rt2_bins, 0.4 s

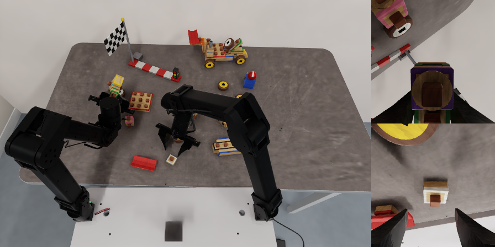R 210 9 55, -43 25 -87, -47 -88 -2, 50. L 427 249 127, 94 22 -26, -2 80 61, 31. Camera -142 -32 836, 52 -1 -86, 0 -100 1

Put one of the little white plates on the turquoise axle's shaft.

0 128 128 128 128 128 128 108 128 128 128 128 128 128 255
